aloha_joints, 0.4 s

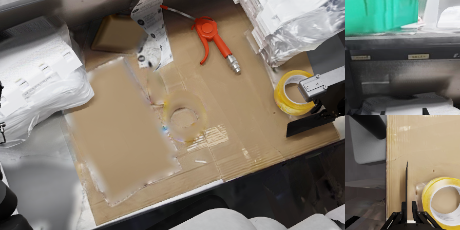R joints 7 109 -47 -98 36 -11 60, 221 -438 84, -9 35 -93, 98 -14 -15, 10. L joints -10 10 -1 -116 -8 50 -6, 573 230 261, 96 -12 -27, -13 -99 -2, 70. Camera 102 23 1052, 27 -15 -95, -47 -88 0
[-0.174, 0.168, -0.011, -2.018, -0.144, 0.876, -0.112, 1.00, 0.122, 1.910, -0.827, -1.712, 0.635, -0.188, 1.052, 0.14]

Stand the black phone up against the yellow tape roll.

[-0.174, 0.168, -0.011, -2.018, -0.144, 0.876, -0.112, 1.00, 0.116, 1.879, -0.784, -1.683, 0.624, -0.169, 1.086, 0.00]
